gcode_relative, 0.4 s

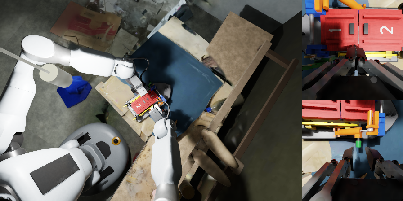R 552 -25 102, 20 27 -94, 98 -1 21, 27. L 526 125 78, 2 -42 -91, -100 0 -2, 0. Camera 463 -40 1087, 8 11 -99, 81 -59 0

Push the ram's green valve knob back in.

T1 G91 G1 X2.2 Y2.2 Z-11.1 A0.0 B0.0 C0.0 S26.1
T2 G91 G1 X0.5 Y-0.7 Z0.9 A-0.2 B0.0 C0.1 S0.0
